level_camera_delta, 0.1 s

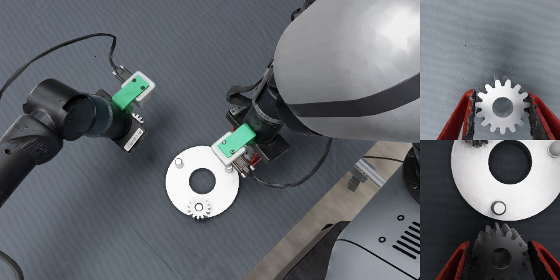R 63 740 222, -26 94 -21, -63 0 78, 42. L -141 736 268, 23 94 25, 75 0 -67, 42. Camera 805, 0 95 31, 100 0 0

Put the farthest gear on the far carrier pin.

R497500498500500500486 L501500497500500500486
